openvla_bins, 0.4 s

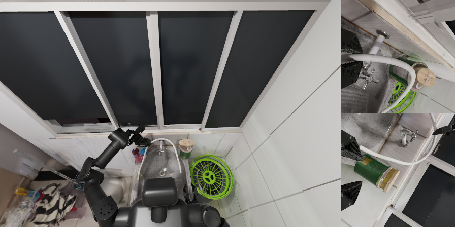R 135 527 1035, -10 -68 73, 86 -42 -28, 39. L -165 254 1191, 63 35 69, 44 57 -70, 13. Camera 1318, 1 -65 -76

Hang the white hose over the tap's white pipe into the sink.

128 128 128 128 128 128 108 129 131 134 128 126 128 0
